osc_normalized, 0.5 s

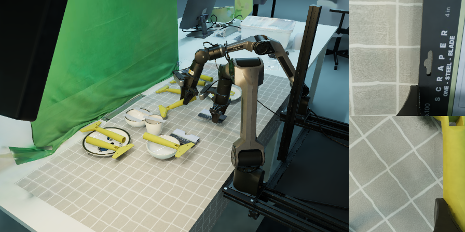R 431 -3 58, 20 28 -94, 83 -56 2, 27. L 246 10 41, 12 -7 -99, 4 -100 7, 64. Camera -250 1087 746, 48 -71 -52, -83 -56 0

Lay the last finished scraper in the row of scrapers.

[0.289, -0.032, -0.032, 0.074, -0.083, -0.550, 0.70, -0.004, 0.002, -0.127, 0.033, 0.014, 0.019, -0.16]
